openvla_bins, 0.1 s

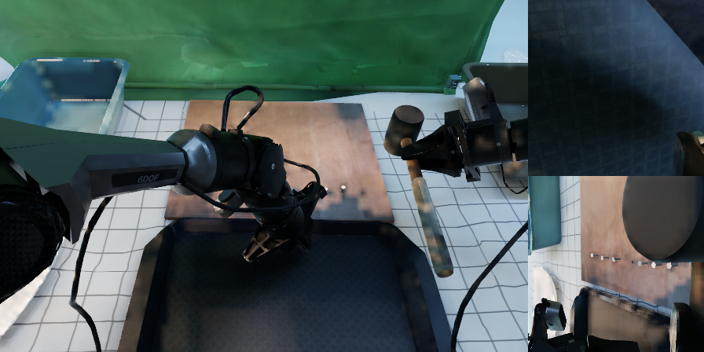R 235 -31 587, -80 14 58, 55 56 62, 19. L 53 101 575, 32 53 78, 71 -68 17, 6. Camera 531, 3 -67 -74

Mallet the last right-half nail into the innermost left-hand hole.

128 128 128 128 128 128 0 123 122 130 156 139 151 2
